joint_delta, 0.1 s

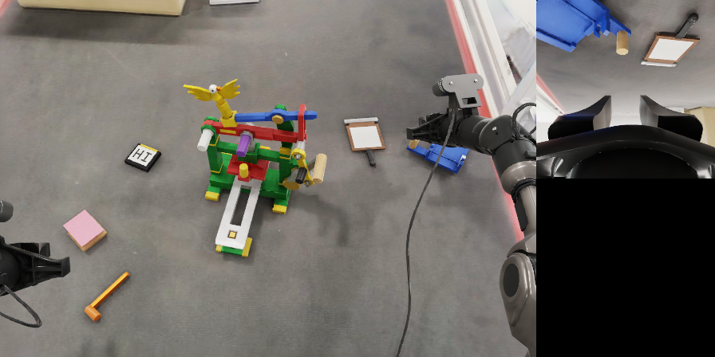R joints -10 128 -106 34 31 -46, 603 -343 135, 70 17 -69, -24 97 0, 30. L joints 2 60 -52 -1 48 2, 277 310 231, 65 2 -76, -2 100 0, 31. Camera 22 -23 795, 56 0 -83, 1 -100 0

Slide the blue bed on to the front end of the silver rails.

R503538490496492494499 L500500500500499500501
